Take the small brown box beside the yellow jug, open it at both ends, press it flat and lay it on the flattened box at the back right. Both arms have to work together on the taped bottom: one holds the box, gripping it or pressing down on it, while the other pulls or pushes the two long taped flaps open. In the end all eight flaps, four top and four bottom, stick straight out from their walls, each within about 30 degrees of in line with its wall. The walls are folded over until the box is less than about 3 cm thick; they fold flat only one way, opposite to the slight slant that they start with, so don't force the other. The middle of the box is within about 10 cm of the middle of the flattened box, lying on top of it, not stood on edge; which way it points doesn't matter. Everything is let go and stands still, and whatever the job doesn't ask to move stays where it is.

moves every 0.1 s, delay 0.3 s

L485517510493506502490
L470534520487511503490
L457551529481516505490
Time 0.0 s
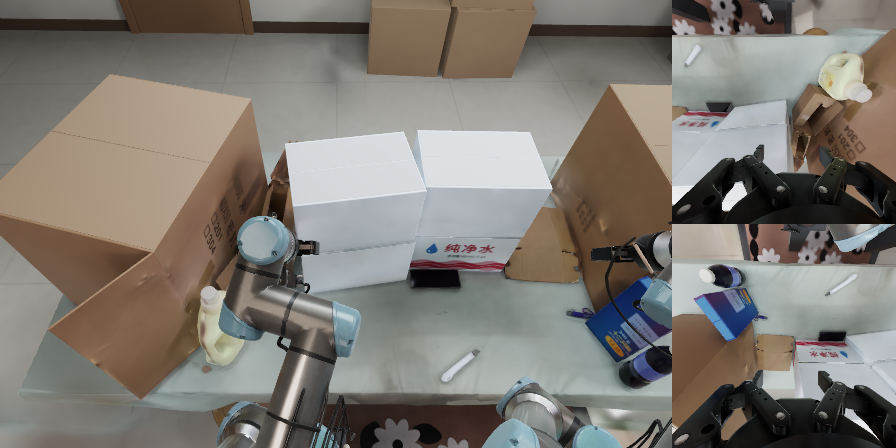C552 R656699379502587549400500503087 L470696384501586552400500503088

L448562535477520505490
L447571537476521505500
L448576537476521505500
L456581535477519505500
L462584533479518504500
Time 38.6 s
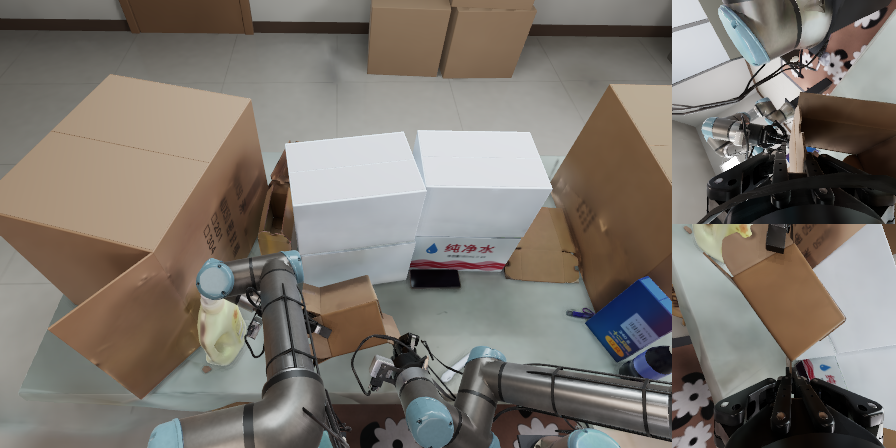C552 R536746348497566575537431562002 L494734349589530466498577564021

hold
hold
hold
hold
hold
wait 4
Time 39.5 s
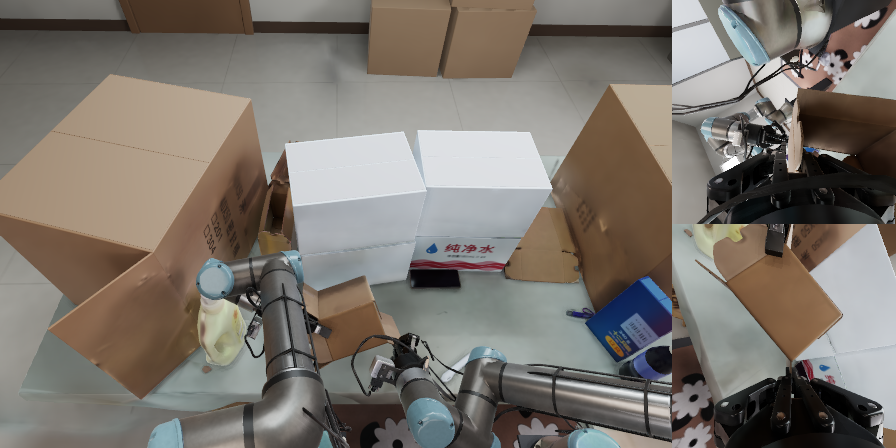C552 R536746348497566575537431563002 L494734349589530466498577564021

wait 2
R503500493494502501497 L504499499494503501500
R507499486488504501497 L509498498488505501500
R512497476480508503497 L515496496480509502500
R516494469474511504497 L520495495474511503500
R519491461469513504497 L524495493468513504500
R521488456465515505497 L527494492465515505500
R522484453463516505497 L528494491462516505500
R522481451461517505497 L530494490461517505500
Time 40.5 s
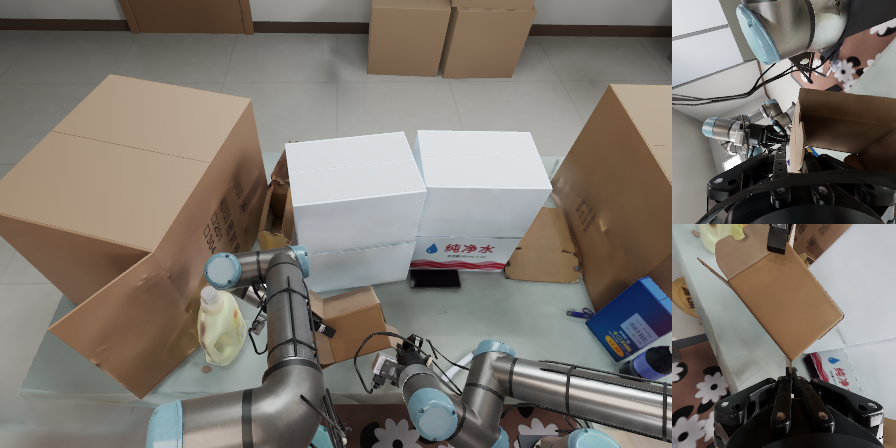C552 R538746342500579562543444571002 L497733348586525455501587550021

R521478452462517505497 L529494490462516505500
R519477454463516505497 L528494490463516505500
R516477459467515504497 L525495491467514505500
R514477464470513504497 L523495491470513504500
R509482474479509503497 L511498489478507503500
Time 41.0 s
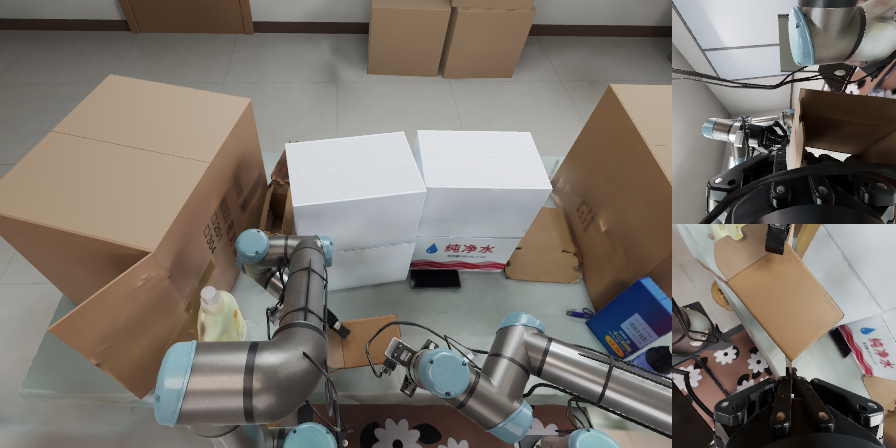C552 R545742329503596527558477578002 L506732345575507435501599512021

R506487483486506502497 L500501486486501502500
R503492491493504502497 L494501480492491501500
R501495496497502501497 L491501475496483501500
R500496498 L491499471498476501500
R499497499 L492498469499472501500
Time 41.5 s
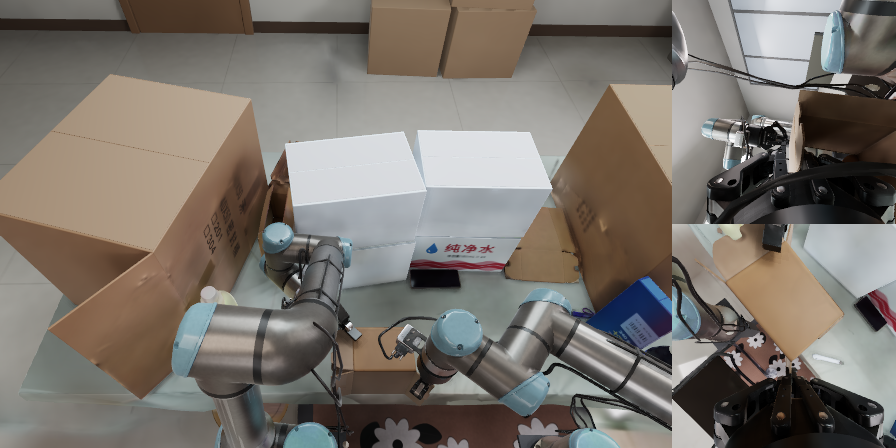C552 R548737320501600502566498575002 L510731341570493429497599488021

R499498500 L495498476500477501500
L497499484500484501500
L499500491500491501500
L499500495500496500500
L500500498
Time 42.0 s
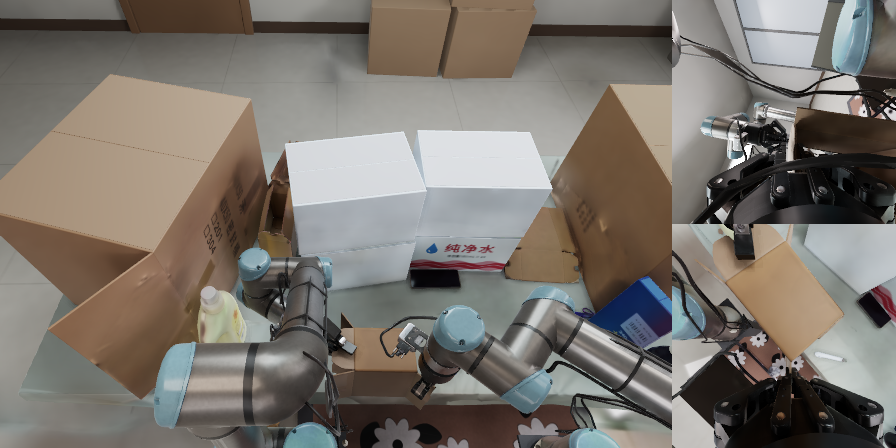C552 R548736319501600501567499574002 L507730333585493449500599486021

hold
hold
hold
hold
hold
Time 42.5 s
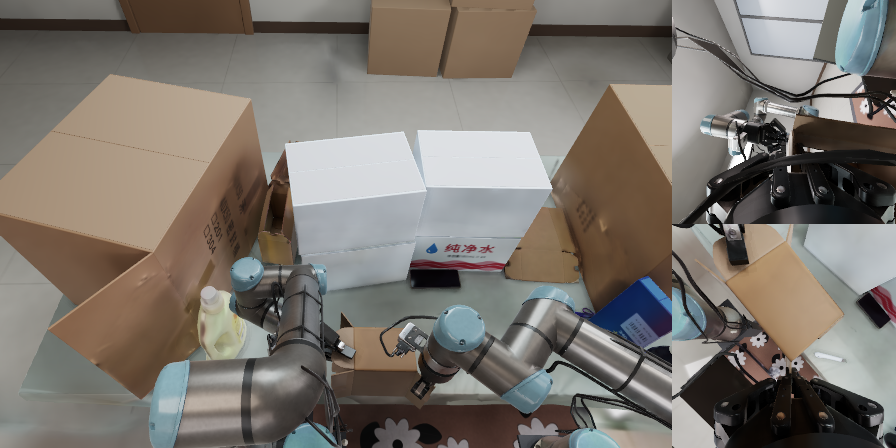C552 R548736320500600501567499574002 L507730332587493451500599486021

L502500500
L504500500
L505500500500500500480
L504500500500500500480
L503500499500500500480
L502500499
L501500499500500500493
hold
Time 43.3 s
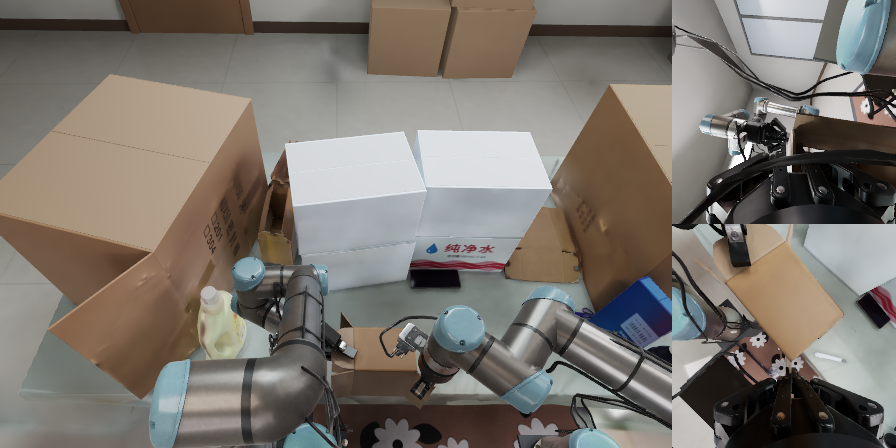C552 R548736320500600501567499574002 L508730332587493451500599486008

hold
hold
R500498501500497500514
R501498501500494500508
R502497505500481500508
R502497509501470500508
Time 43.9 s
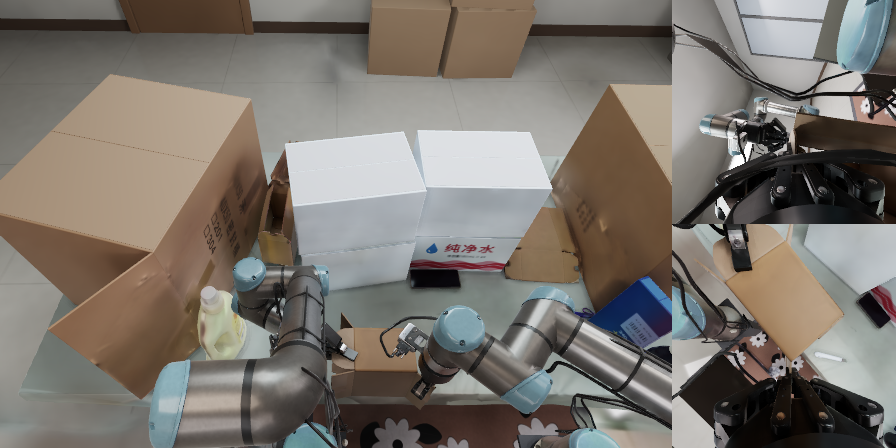C552 R548736319501600501566499575002 L509730332587493451500599486003

R503497513501460500500
R504497515501453500500
R504497517501450500500
R504497517501448500500
R503497514501460500500
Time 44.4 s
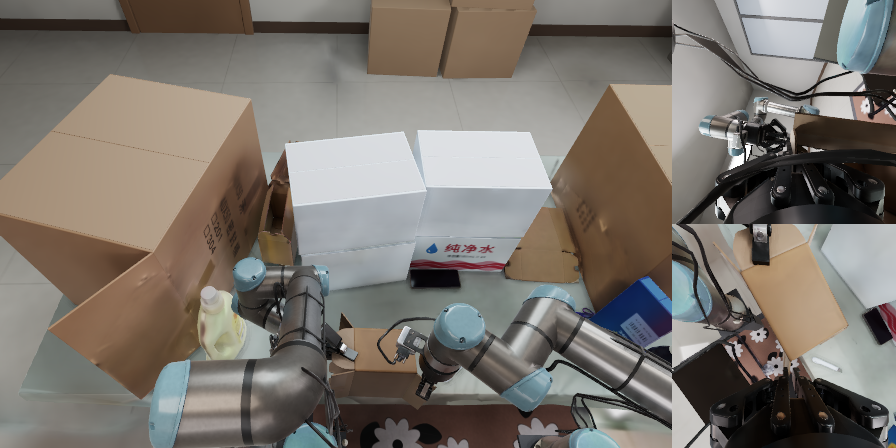C552 R549736321501600501544498590010 L509730332587493451500599486003

R502498510501473501500
R501486506500485501500
R501474503500494501500
R503470506509492504500 L498500502504500500498
R505470511519487508500 L495499505508499500498
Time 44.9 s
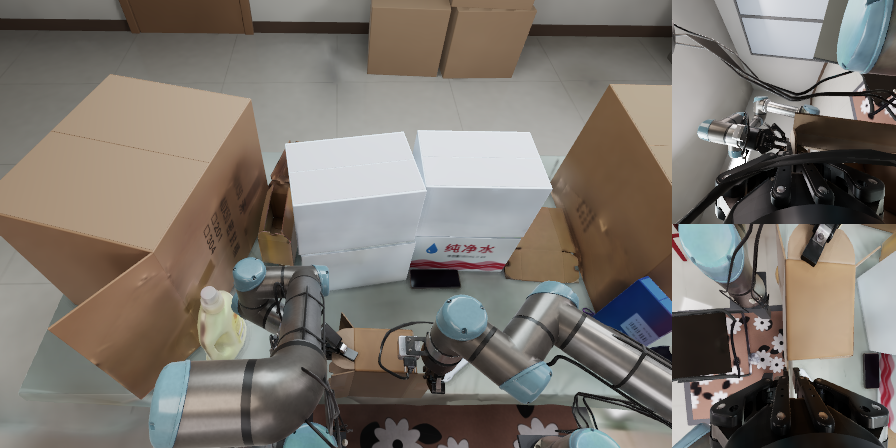C552 R550735325500600502503498600010 L509730332587493451500599486003

R508478518531478512500 L491498508513499500498
R510485522541471515500 L489498510518499500498
R511491527548466515489 L486498512522499500498
R511494529553463515489 L484499514525499500498
R504502531554463513489 L483500516527499500498
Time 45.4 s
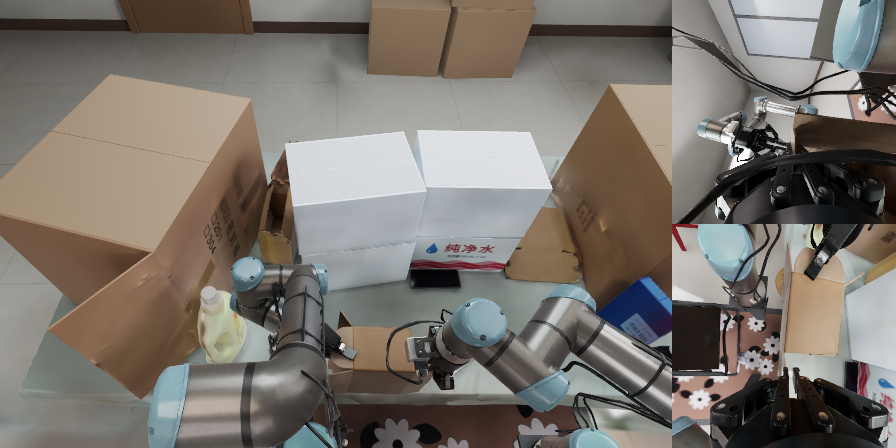C552 R551728329489597523487476596010 L507730333587497451500600495003

R497510531555464511490 L482501518528499501498
R491517534555465508493 L481503520529499501498
R487521536555466506500 L481504521530499501498
R485524539555466504500 L481505522530499500498
R484525541554466502500 L481506522530499500498
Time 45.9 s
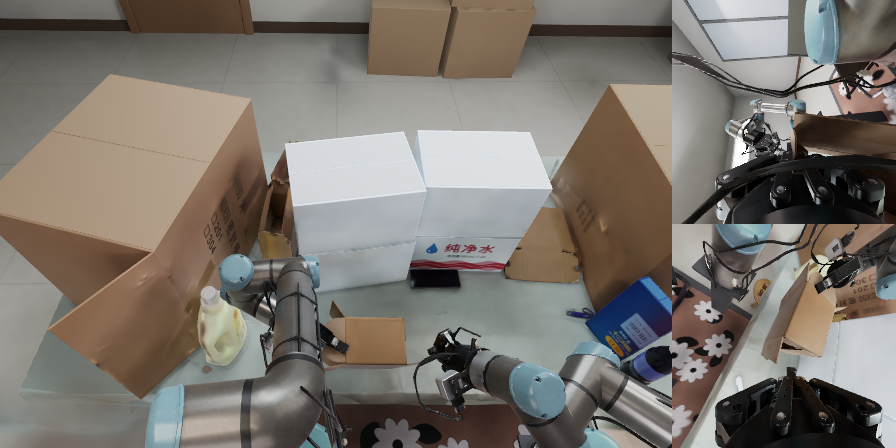C552 R552730338464573558464432564000 L502730337588509453500598519003

R488520534545472501500 L486505517522499500498
R489520537547470499500 L486505517521499500498
R489520540549468497500 L487506517520499500498
R489520543550466496500 L487506517519499500498
R489520545551464494500 L488506517519499500498
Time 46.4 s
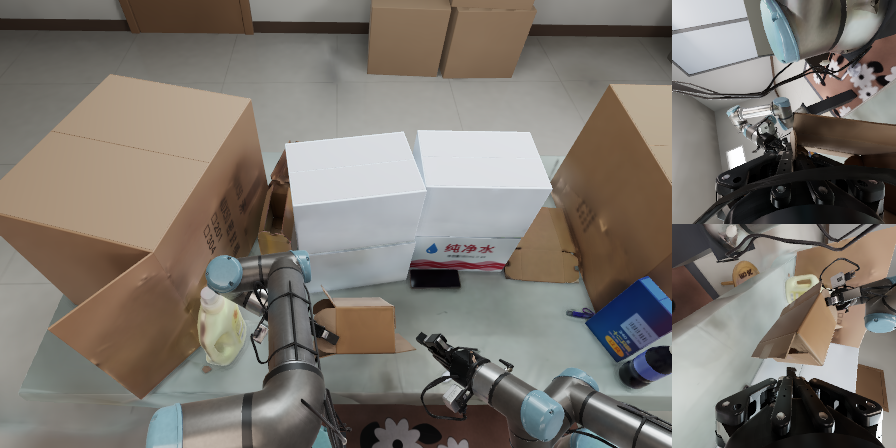C552 R547736349443543570455412517000 L497732343588522458500589546003

R487523543548462493500 L491505513514499500498
R486527539544461493500 L494503509510500500498
R481531535540461492500 L497502506506500500498
R477534531534464492500 L498501503503500500498
R482527522523474494500 L499500502
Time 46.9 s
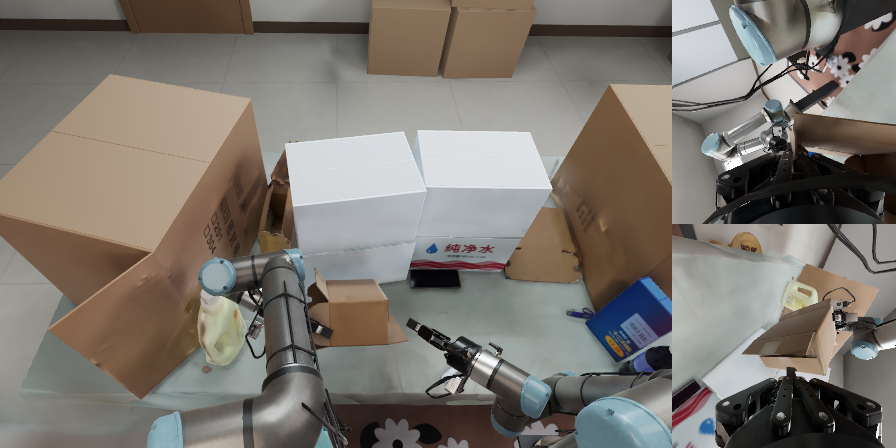C552 R542741361422518560454418465000 L494734348589529463500579561003

R487519514515483496500
R493511508508490498500
R497506505504495499500
R499503503
R500501502
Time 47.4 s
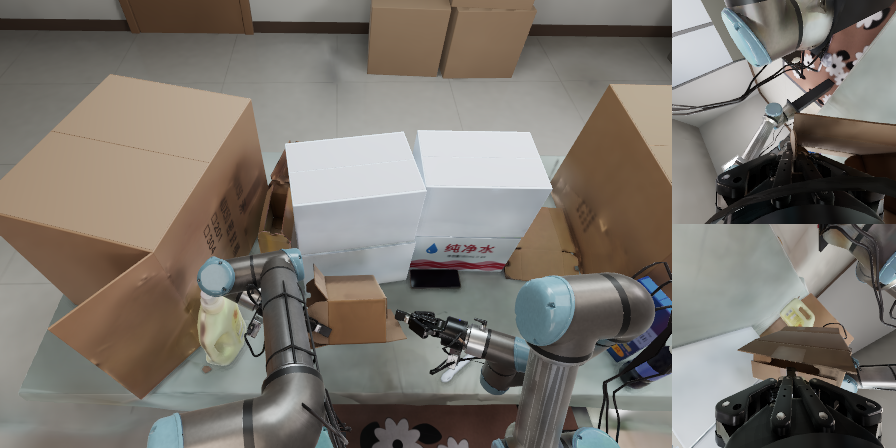C552 R537749368408510539465435432000 L494734349589529464500578563003

hold
hold
hold
hold
hold
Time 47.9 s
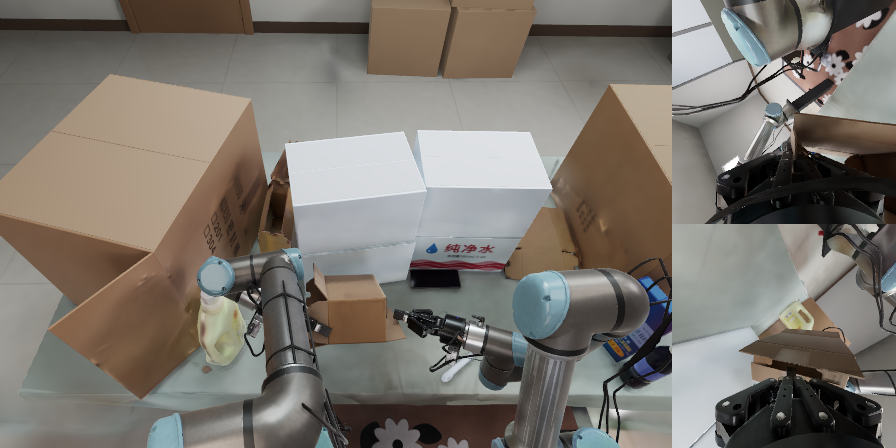C552 R536750369407510536466437430000 L494734349589530464500577563003

R488500501
R475502503
R464501503499500500500
R458502504
R456500503
R456498503
R468494505
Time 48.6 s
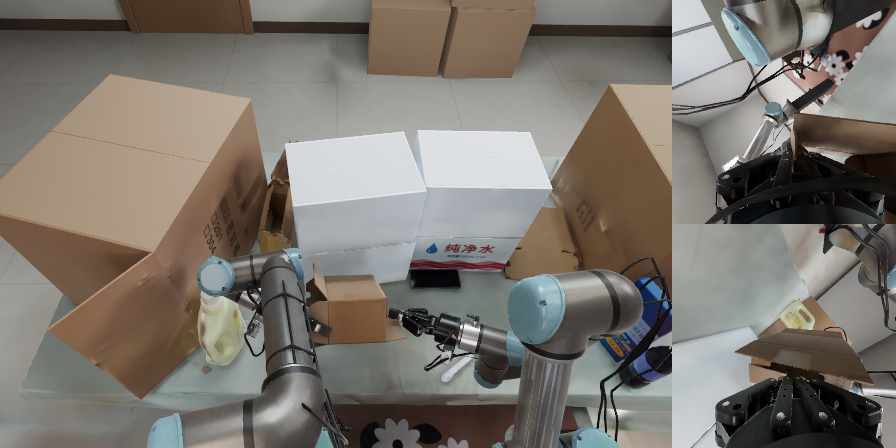C552 R531750370408510537466437431000 L494734349589530464500577563003

R480491507
R499491508
R514491508
R525492508
R532493508
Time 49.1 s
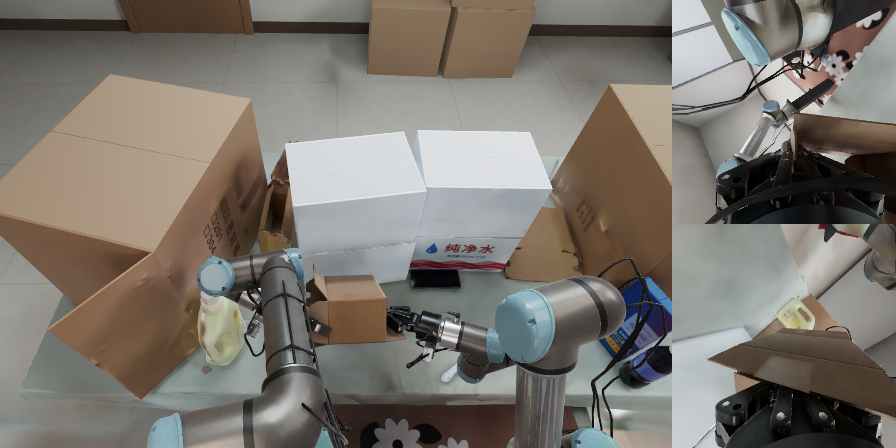C552 R522749372408510537466436431000 L494734349589530464500577563003

R532491509
R531489511
R525485515
R519481518
R512478520
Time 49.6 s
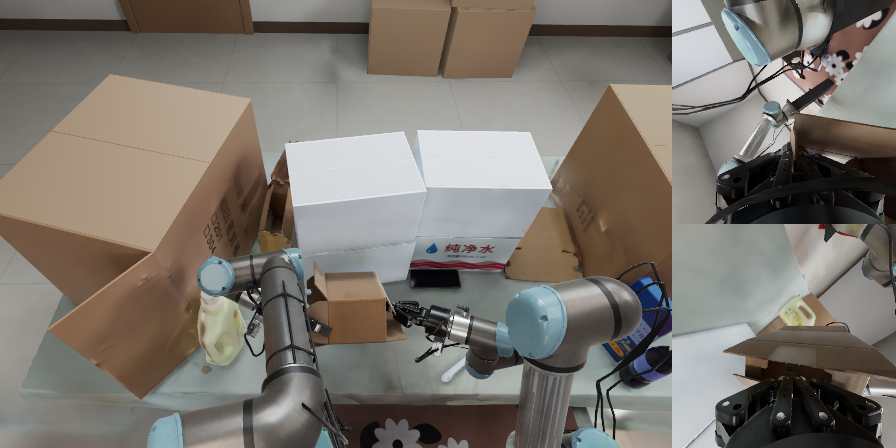C552 R530746375408510537466436431000 L494734349589529464500578563003

R507476522
R503481517
R501487512
R500492506
R500496503
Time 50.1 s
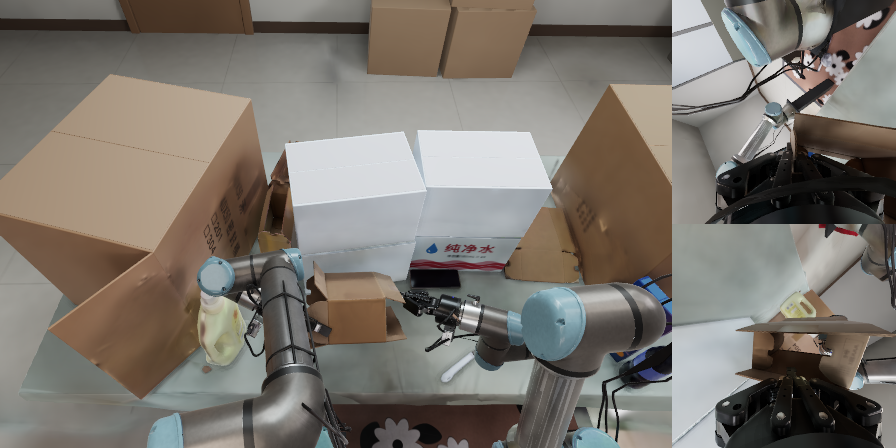C552 R534741380408510537466436431000 L494734349589529464500578563003

R500497501
hold
hold
hold
hold
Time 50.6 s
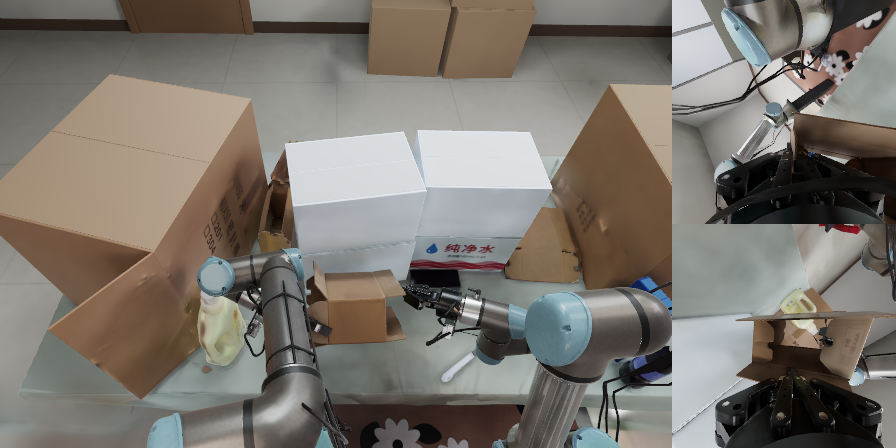C552 R534739382408510537466436431000 L494734349589529464500578563003

hold
hold
R494512496499499493500
R489524492498499487500
R482534488497498482500
R477540486496498479500
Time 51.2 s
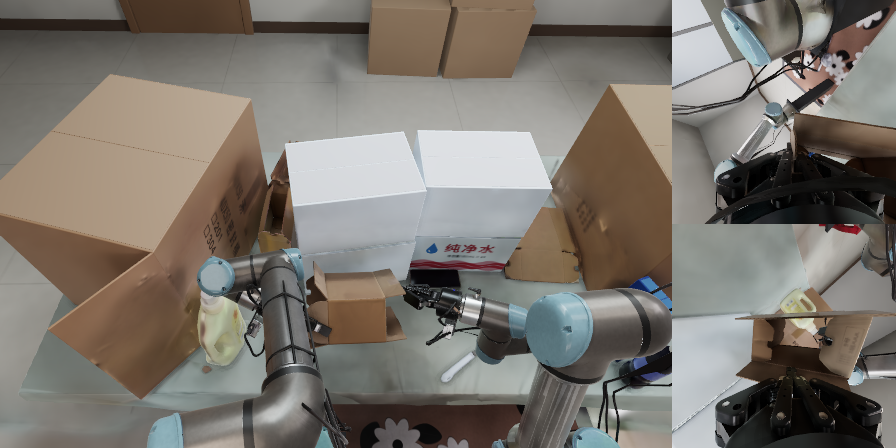C552 R534739382408510537466436431000 L494734349589529464500578563003

R472536491497498483500
R469530496498498488500
R466523502499498492500
R464518507499499496500
R469519512499499499500
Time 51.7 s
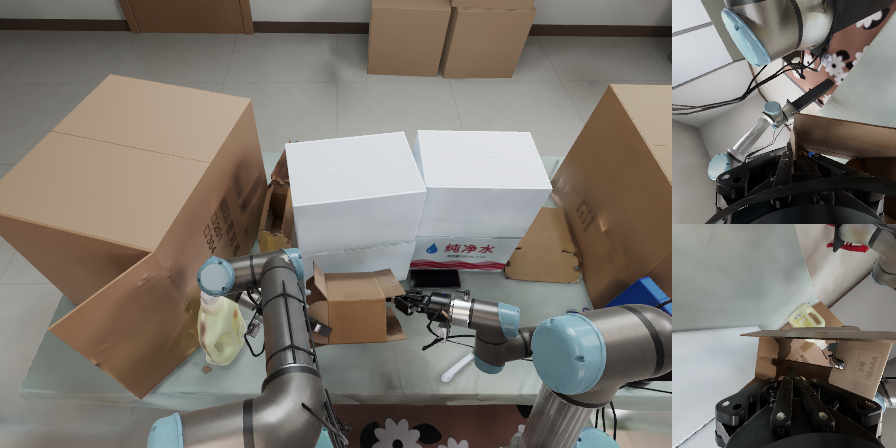C552 R528748380410527535456441432000 L494734349589529464500578563003

R475520516499498501500
R486521518499498502500
R494521519499497503500
R505518517499498502500
R514516516
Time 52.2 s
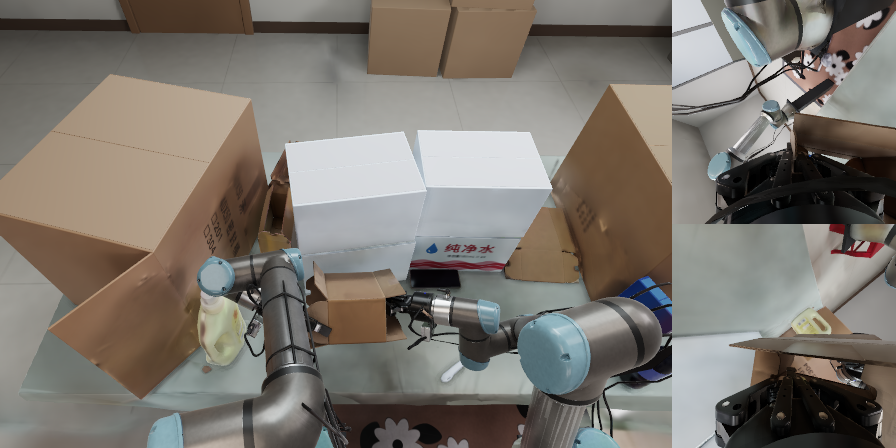C552 R519755383410530533456442432000 L494734349589529464500578563003

R520515516
R524515515
R525515516
R526516516
R523516516
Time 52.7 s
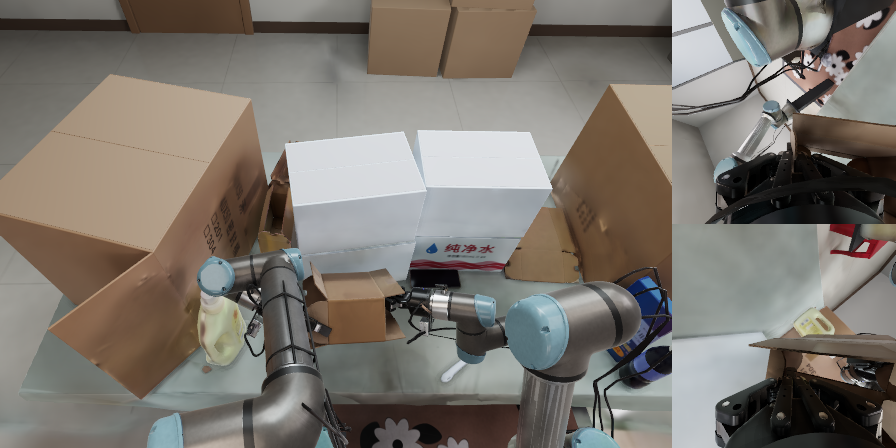C552 R523759389409528531458441431000 L494734349589529464500578563003

R520516515
R514512511
R509509507
R518498494500496497500
R529488482501493493500
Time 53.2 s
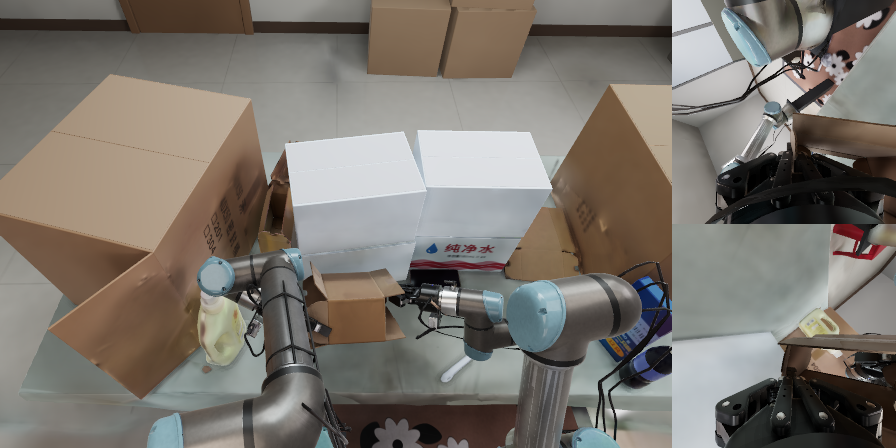C552 R529763393409528531458441431000 L494734349589529464500578563003

R536481477503487490500 L504502499503500500498
R532482478503487491500 L504502499503500500498
R531482480505483490500 L508504498506500500498
R524485482504485492500 L507503498505500500498
R524486484506482491500 L511506497508501500498
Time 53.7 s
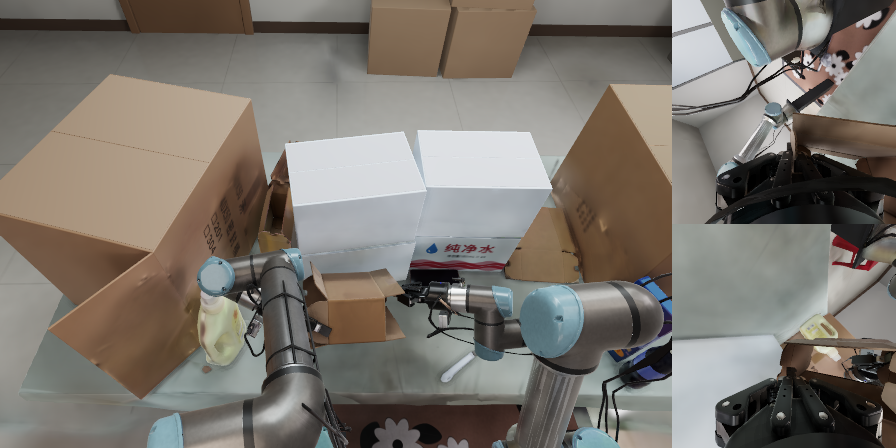C552 R536760390409534526459444428000 L494734349589530464500577564003

R520488486506484493500 L509505497506501500498
R523486486508480491500 L512507497509501500498
R518488488506483493500 L509505497507501500498
R521486487506479496500 L514507497510501500498
R524485486506475498500 L518510496513501500498
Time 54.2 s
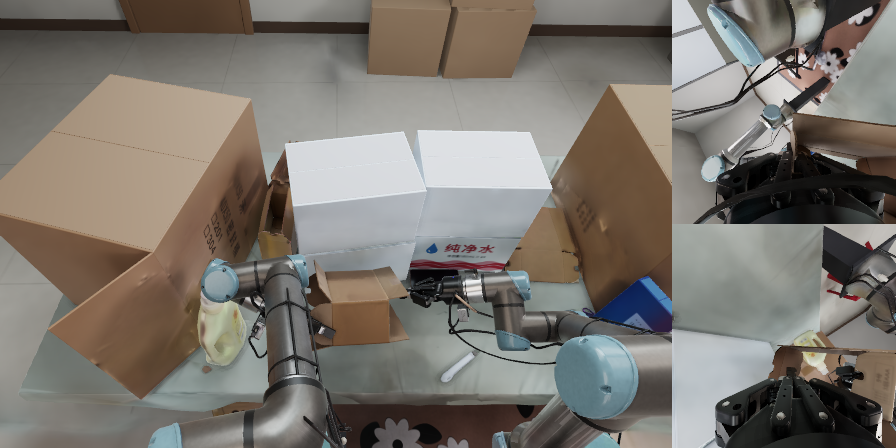C552 R543756386410541512467452419000 L497736348588532466500572569003

R527484485506471500500 L522512496517501500498
R530482484506468502500 L526515496519501500498
R531482483507467506500 L528516496521501500498
R532482482507467510500 L529517497522501500498
R532484482506468515500 L530517497523501500498
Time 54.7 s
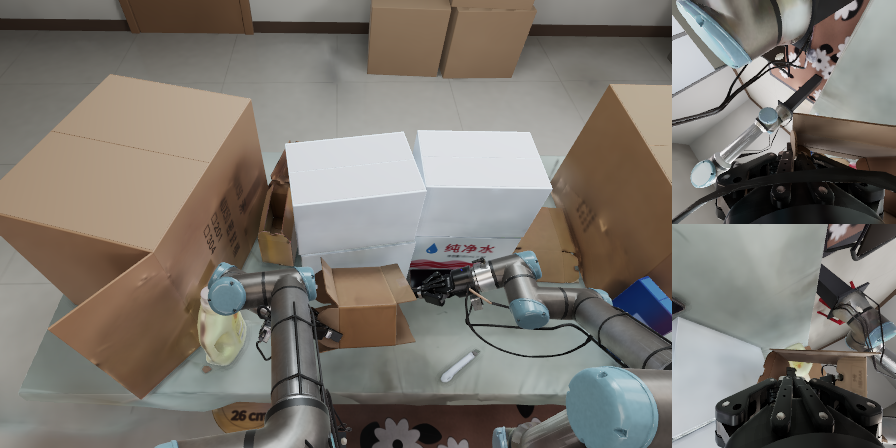C552 R550753382411545493486459410000 L502739347588537469501563578003

R531485483506470519500 L530517498523501500498
R528487485507473523500 L529516499522502500498
R526488487507476526500 L529516500521502500498
R521490489509480530500 L527515500520502500498
R517491492510484533500 L525514501519501500498
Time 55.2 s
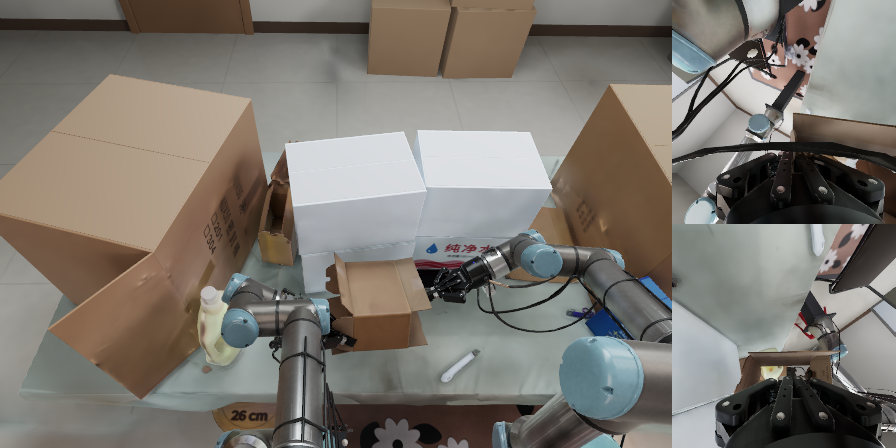C552 R559748377413536466522467408000 L510744346588543478502543590003

R513493493510486535500 L523512501517501500498
R509494494509487537500 L520510501515501500498
R506496496506491528500 L515507501511501500498
R504497498504494520500 L509504500507500500498
R502499499502497511500 L505503500504500500498
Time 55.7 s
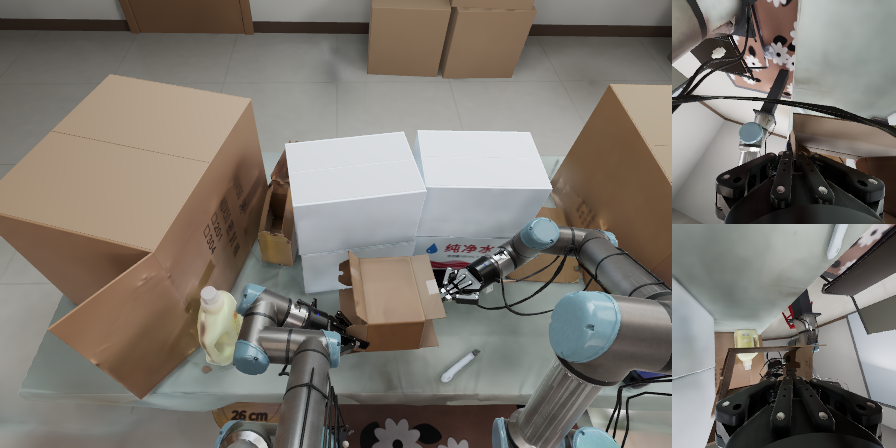C552 R565745374414509450549490413000 L519749346587547486504522597003

R501500499501498506500 L502502500
hold
hold
hold
hold
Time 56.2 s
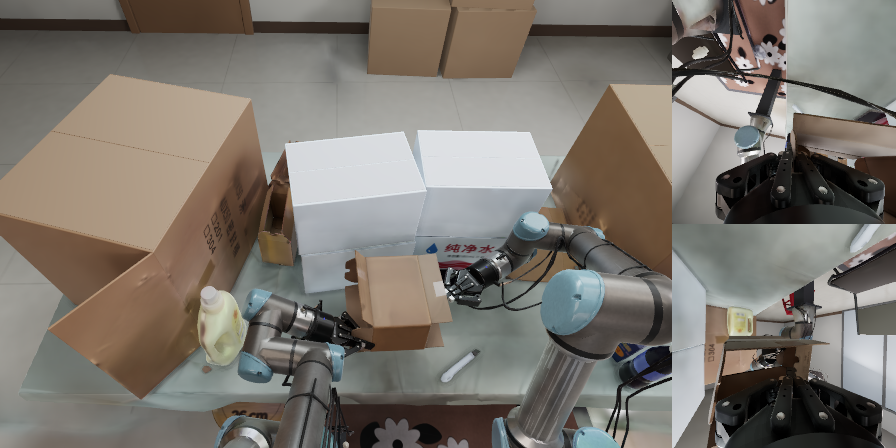C552 R566745374415499448552500415000 L520750347587547488504518598003

hold
hold
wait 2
R484499493
R469499487
R457498480
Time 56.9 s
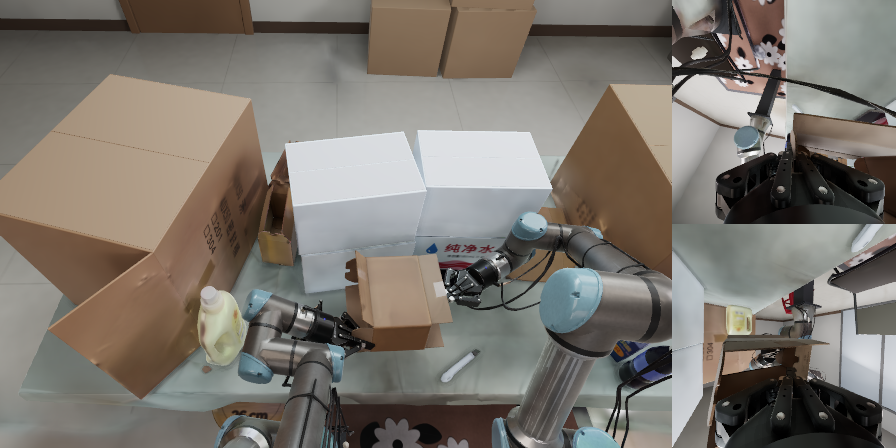C552 R566745374415498447553500415000 L520750346587547488504518598003

R451498476
R451498474
R452498473
R465498472500503500500
R479498471500506499500
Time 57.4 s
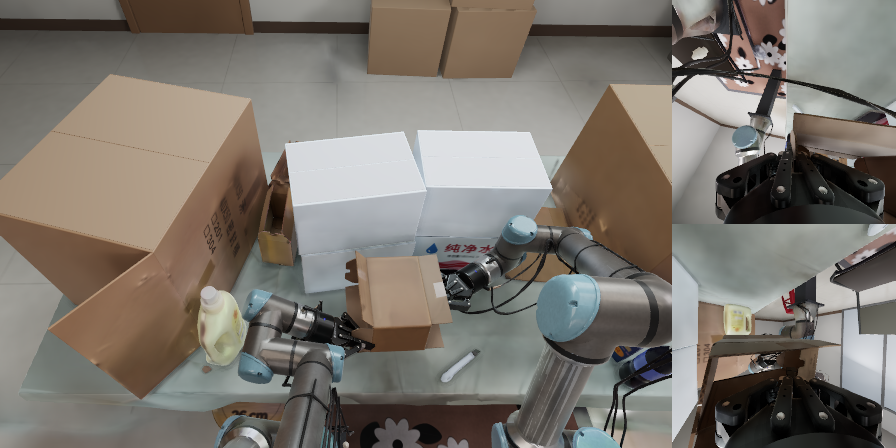C552 R555745369415499447553500415000 L520750346587547488504518598003

R491498470500509499500
R499497469500511498500
R506498472500510498500
R512498475500508499500
R517499478500506499500
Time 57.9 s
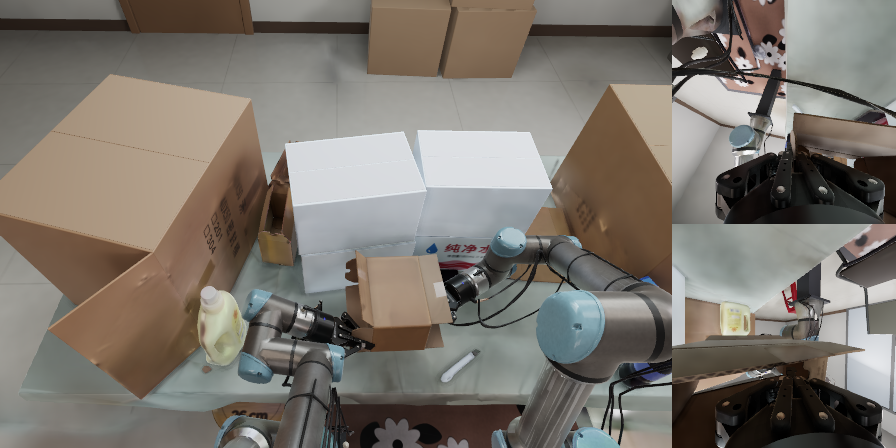C552 R547744361413499451549499413000 L520750346587547488504518598003

R521499481500503500500
R523499481
R525499481
R525499480
R525499480
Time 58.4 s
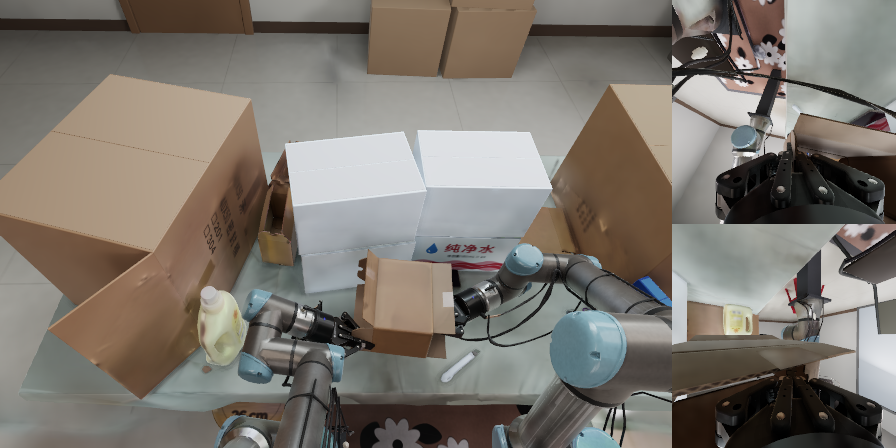C552 R551744354410500457543498410000 L520750347587547488504518598003

R522499480
R519499481
R514500486
R509500490
R523495506
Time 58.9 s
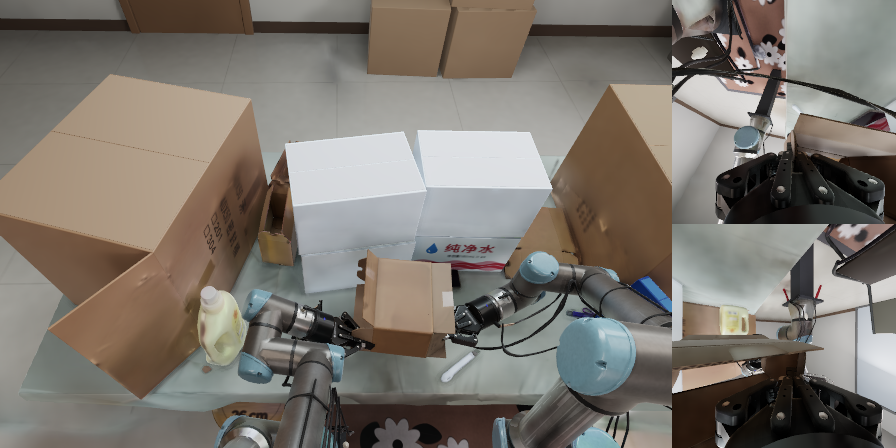C552 R559744347410500457543498410000 L520750347587547488504518598003

R538490521
R543482530503504493500 L500500500499500500498
R544476536506508486500 L500500500497500500498
R530471531510513476500 L500501500496500500498
R516467524513518467500 L500501500495500500498
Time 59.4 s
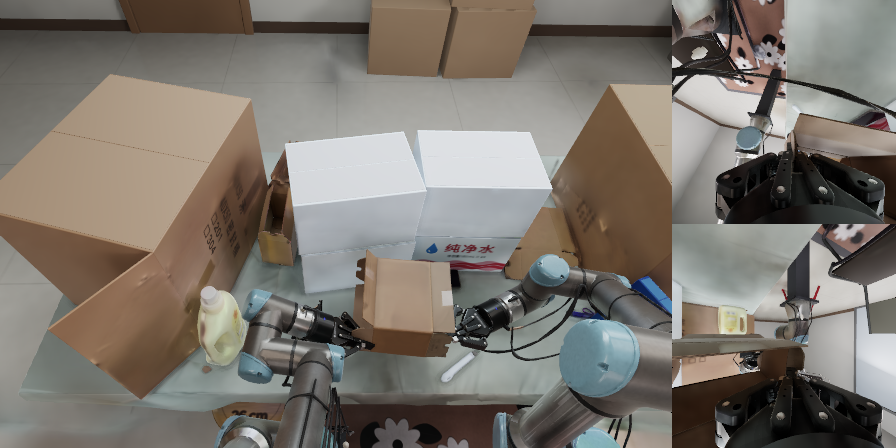C552 R567742349409502458542498409000 L520750346587547488504518598003

R504465519515521461500 L500502500494500500498
R496464517516523458500 L500502501494500500498
R492464517517524456500 L500502501493500500498
R490463517517524456500 L500502501492500500498
R486464519517523455500 L500502501492500500498
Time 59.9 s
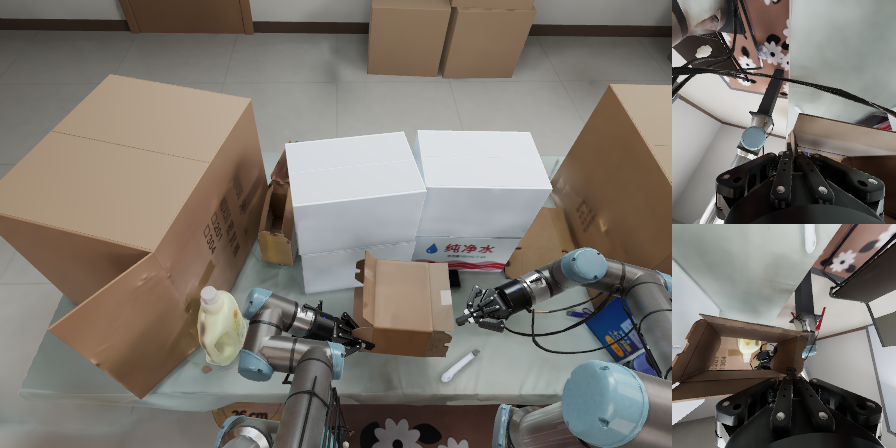C552 R572733357411538476526498403000 L520750346587547485504523597003

R482466521518523455500 L501503501492500500498
R468473525518522454500 L501503502492500500498
R454481528519522454500 L500503502492500500498
R436490532520521454500 L500502502492500500498
R422498534520520454500 L500502502492500500498
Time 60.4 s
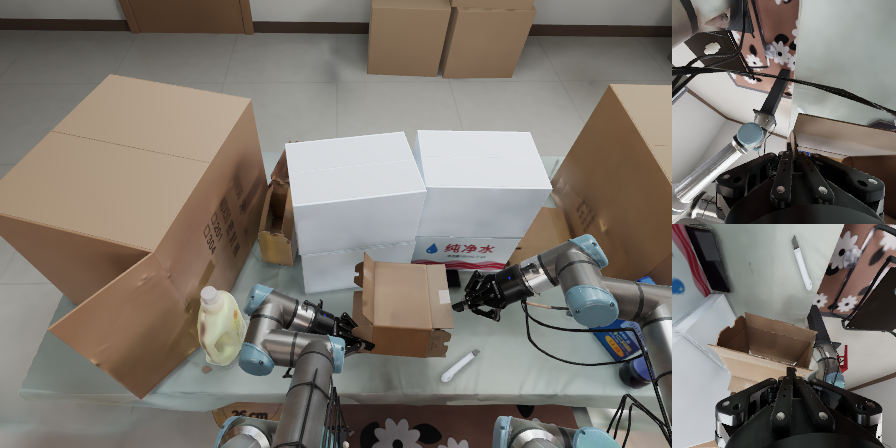C552 R568725361434575499507505400000 L520751346587546482504531595003

R411504535521519454500 L500502502492500500498
R404508533521518454500 L500502502493500500498
R401510530522516453500 L500502502494500500498
R400511528522515452500 L500502502494500500498
R423509519517510464500 L500501501496500500498
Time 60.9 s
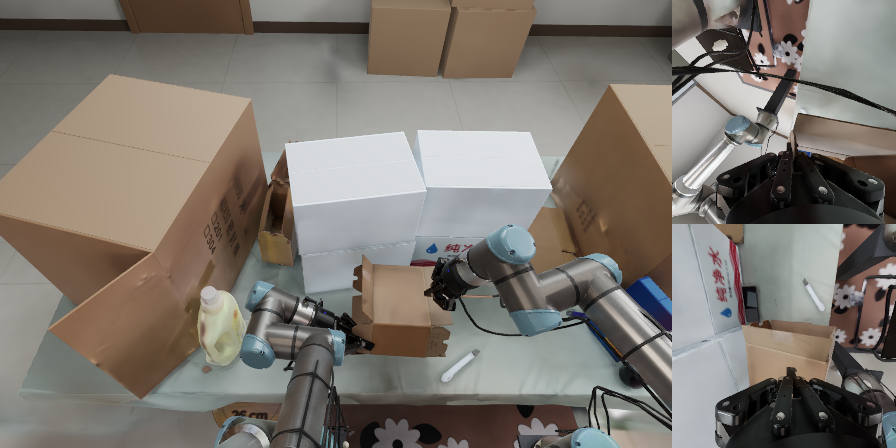C552 R549725371481596522494521402000 L520752347587544478504539592003

R446506512513506475500
R468503506508503486500
R484502502504501493500
R492501501502501497500
R497501500
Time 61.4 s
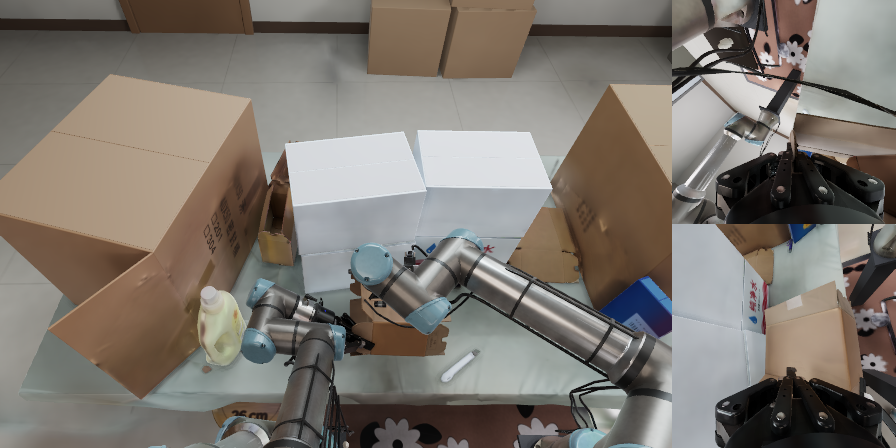C552 R525728378522590538494541409000 L520752347587543476504543590003

hold
hold
hold
hold
hold
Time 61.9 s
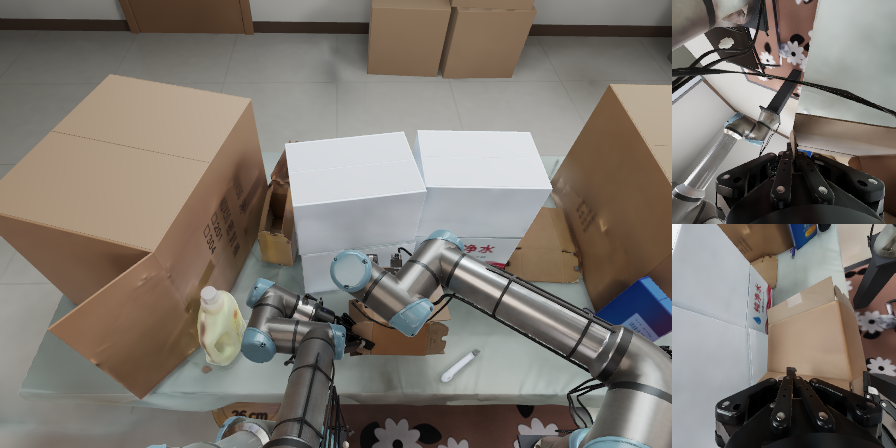C552 R524728378525588540495542409000 L520752347587543476504543590003

R490504500499497501500
R479507499499495502500
R470513497499495503500
R463519496499495503500
R466527493499497502500
R471533491
R479527492
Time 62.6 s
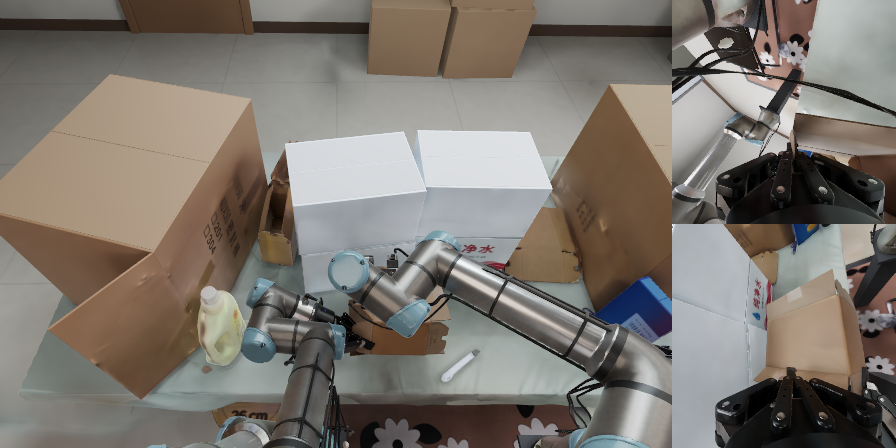C552 R519730378522589539497541409000 L520752347587543476504543590003

R487520494
R504497492
R518475490
R526470479500500500540
R531470468500500500540
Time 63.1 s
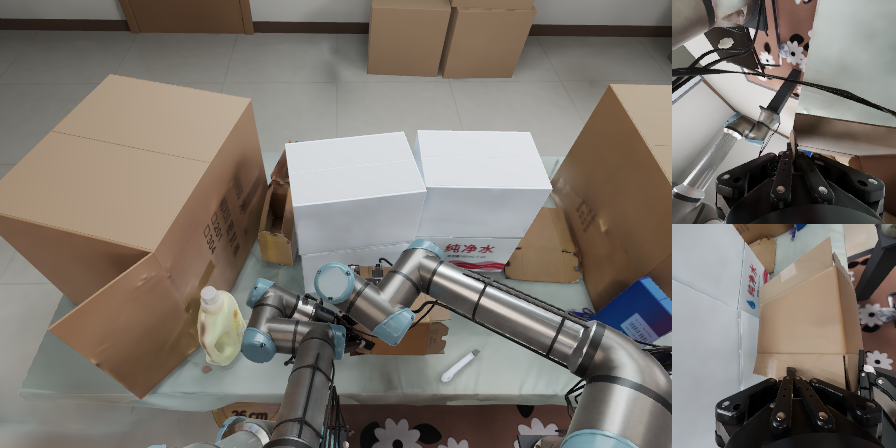C552 R512737376520590539498540409000 L520752347587543476504543590003

R531482459500500500540
R529492451500500500540
R527499447501500500540
R526504445501500500540
R519504458501500500540
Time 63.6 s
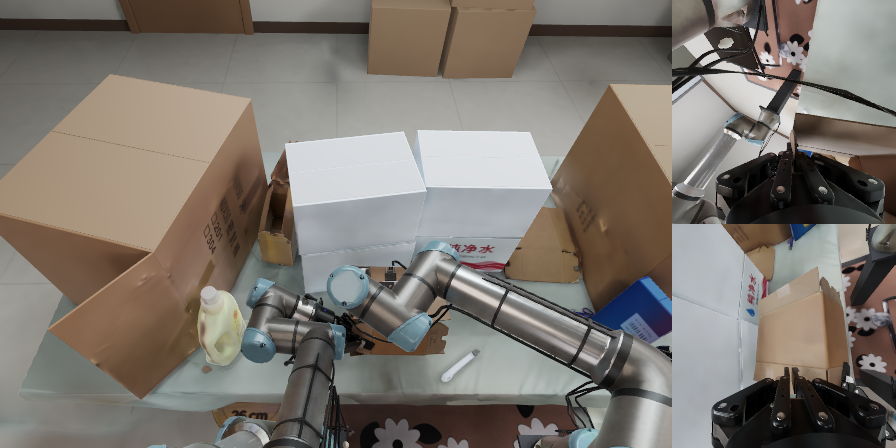C552 R520730368520590539498540408023 L520752347587543476504543590003

R513503471500500500540
R507502483500500500540
R504500491500500500533
R502500496500500500518
R501500498500500500508
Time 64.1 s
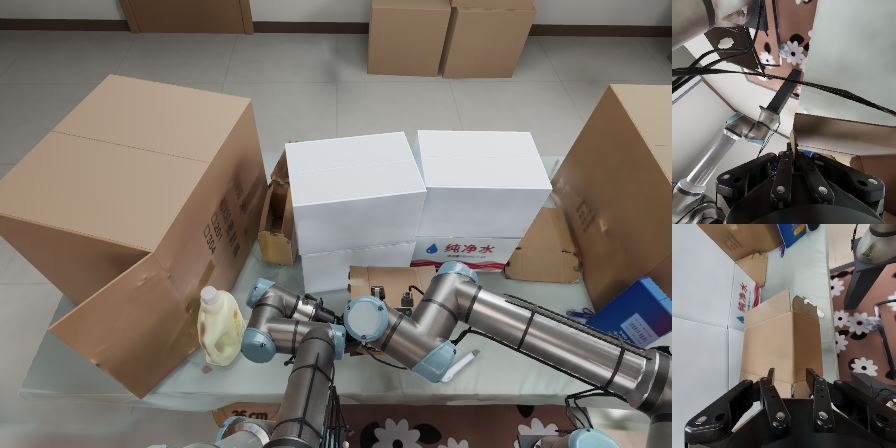C552 R526731355520590539498541409069 L520752347587543476504543590003

R500500499500500500506
hold
hold
hold
hold
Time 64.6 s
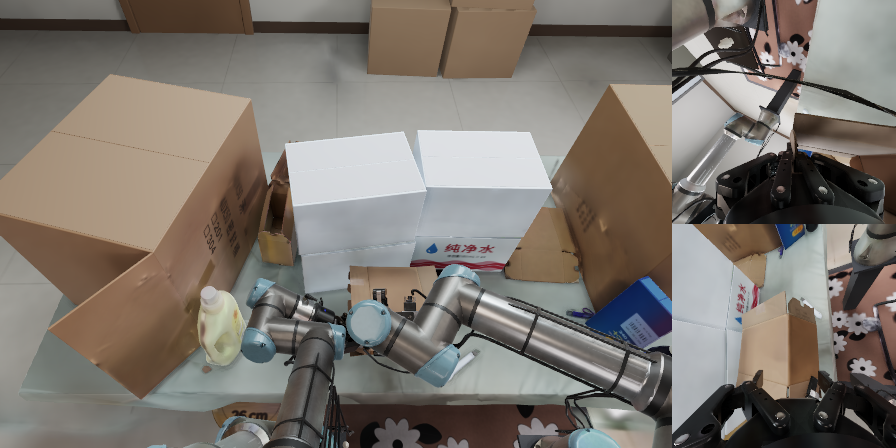C552 R527731354520590539498541409087 L520752347587543476504543590003

R502509505
R505518509500501499500
R507527513
R509533516499502498500
R510537518499503498500
R510538519499503498500
R508530513495502499500
R506522508492501500500
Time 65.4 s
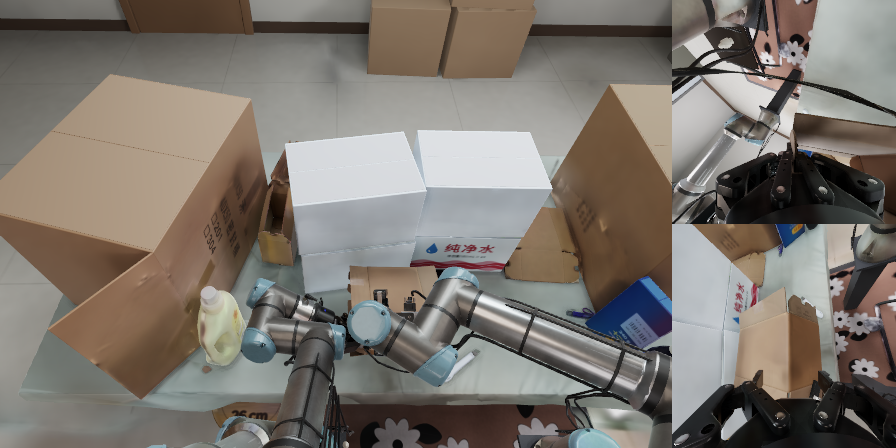C552 R528738357521590539497540409087 L520752347587543476504543590003

R503515502488501500493
R501510499486500500493
R500506497484500500487
R499504496484500500487
R499503495483500500484
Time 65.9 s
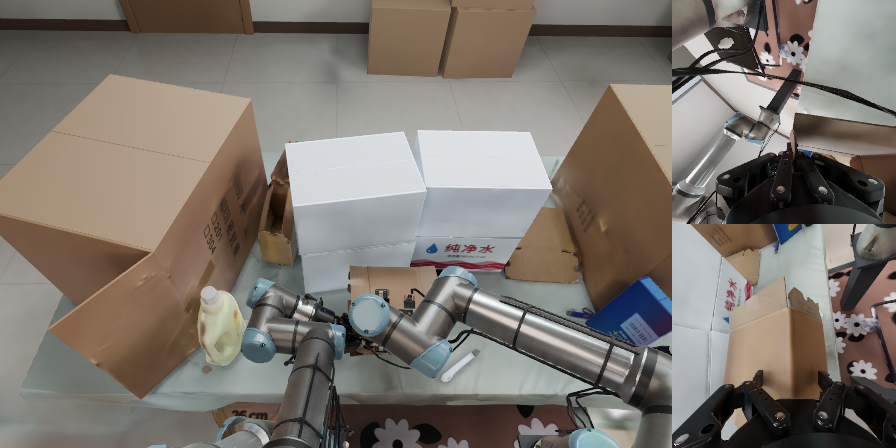C552 R530745359522592532496534406087 L520752347587543476504543590003

R499503495483500501488
R499503495483500501484
R500502495483500501488
R500502495483500501484
R500502495483500500487
